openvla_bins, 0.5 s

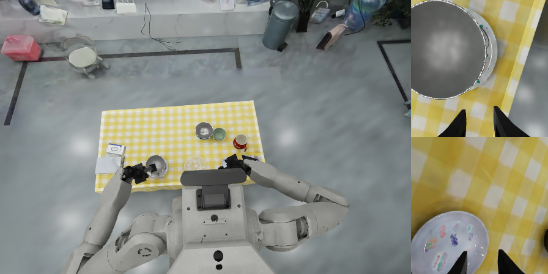R 137 159 1317, -39 0 92, -35 -92 -14, 26. L -348 217 1226, 22 18 96, 33 91 -25, 24. Camera 1361, 1 -35 -94

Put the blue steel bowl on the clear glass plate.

101 81 135 100 139 123 91 128 128 128 128 128 128 71
